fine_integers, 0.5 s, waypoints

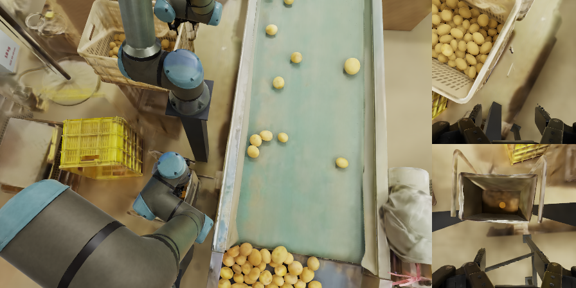R 20 36 470, 0 -1 -100, 7 100 -1, 65. L -90 688 478, 0 0 -100, 90 44 0, 70. Camera 162 -72 1526, -4 25 -97, 99 15 0
2036,3568,47017,1158,31380,-108,6482,-9044,68777,47850,-16685,-26597,12,6975

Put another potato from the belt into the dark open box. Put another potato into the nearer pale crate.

12724,6220,57544,2187,31365,-52,6510,6107,65706,52887,-12457,-28815,11,6936
